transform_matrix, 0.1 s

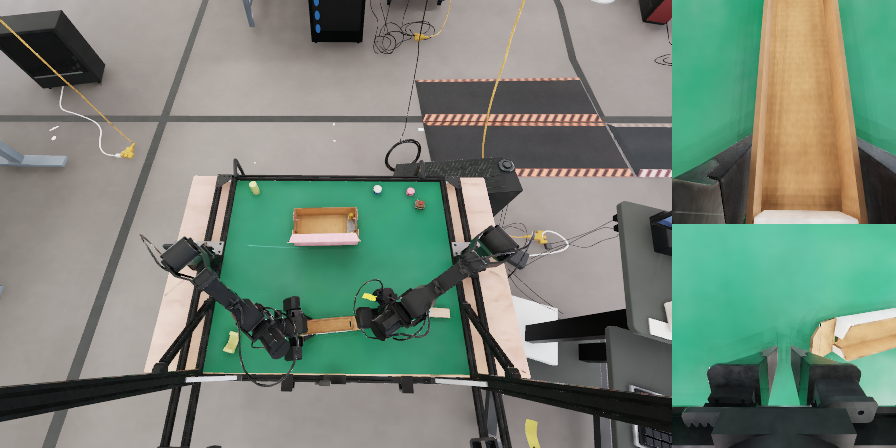R -196 -123 21, -4 37 -93, -7 92 37, 13. L -216 90 11, 8 -70 -71, -99 -10 -1, 45. Camera -302 -5 1027, 41 1 -91, 1 -100 -1
right matrix: -0.996 -0.074 -0.042 -0.196 -0.085 0.924 0.372 -0.123 0.011 0.375 -0.927 0.021; gripper: 0.013
left matrix: 0.069 -0.994 0.079 -0.216 -0.703 -0.105 -0.703 0.090 0.707 -0.007 -0.707 0.011; gripper: 0.045

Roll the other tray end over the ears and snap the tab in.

right matrix: -0.996 -0.074 -0.043 -0.197 -0.085 0.921 0.381 -0.110 0.011 0.383 -0.924 0.033; gripper: 0.024
left matrix: 0.068 -0.994 0.081 -0.216 -0.703 -0.105 -0.703 0.090 0.708 -0.009 -0.706 0.011; gripper: 0.040
